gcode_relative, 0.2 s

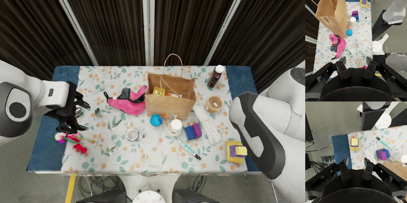R 352 -401 215, -10 -6 -99, 10 99 -8, 56. L 366 210 310, 0 -35 -94, -100 -1 0, 70. Camera 181 -35 883, 39 1 -92, 0 -100 -1

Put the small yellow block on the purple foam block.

T1 G91 G1 X0.4 Y0.2 Z0.3 A0.0 B0.0 C0.0 S55.6
T2 G91 G1 X0.0 Y0.0 Z0.0 A0.0 B0.0 C0.0 S69.9
